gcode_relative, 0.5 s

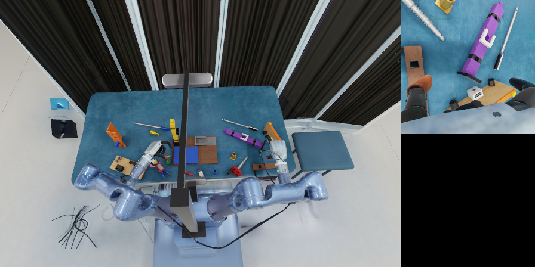R 322 -418 174, 46 28 -84, 88 1 48, 102, tips -1 74 136, -7 164 134, -13 79 74, -29 85 66, -47 88 59. L 343 136 128, -12 -87 -48, 98 -19 10, 39, tips -1 98 119, 14 134 135, 23 76 91, 36 82 76, 55 87 71. Camera -157 -29 1265, 47 -2 -88, -5 -100 -1

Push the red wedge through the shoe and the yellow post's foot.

T2 G91 G1 X-51.0 Y-28.1 Z-34.4 A19.4 B-2.1 C-4.6 S36.2
